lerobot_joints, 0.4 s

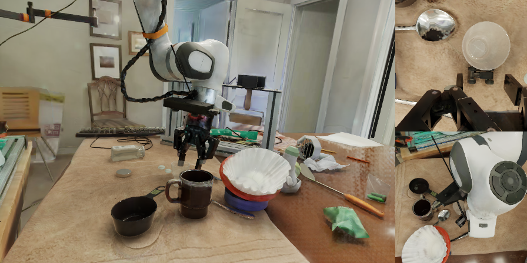R joints -9 31 4 -123 -16 140 -20, 501 -57 40, -22 -10 -97, -47 88 1, 56. Camera 209 -652 295, 45 86 -22, 89 -45 7
{"j1.pos": -9.1, "j2.pos": 31.3, "j3.pos": 4.1, "j4.pos": -122.6, "j5.pos": -15.8, "j6.pos": 140.2, "j7.pos": -20.4, "grip.pos": 64}

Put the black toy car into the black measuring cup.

{"j1.pos": -8.5, "j2.pos": 34.3, "j3.pos": 2.9, "j4.pos": -123.2, "j5.pos": -16.4, "j6.pos": 144.8, "j7.pos": -18.4, "grip.pos": 63}
